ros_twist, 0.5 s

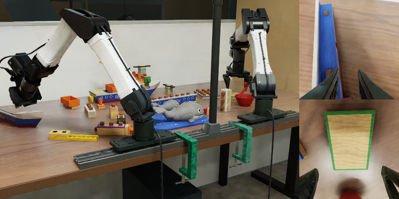R 361 -460 50, 0 0 -100, -44 -90 0, 87. L 475 541 71, 74 19 -65, 22 -97 -3, 28. Camera -784 651 379, 86 -46 -24, -47 -88 0

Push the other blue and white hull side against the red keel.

right_twist: {linear: {x: 0.000, y: 0.000, z: 0.000}, angular: {x: 0.00, y: 0.00, z: 0.00}}
right_gripper: {position: 0.087}
left_twist: {linear: {x: -0.007, y: 0.044, z: -0.012}, angular: {x: 0.00, y: -0.06, z: 0.13}}
left_gripper: {position: 0.027}
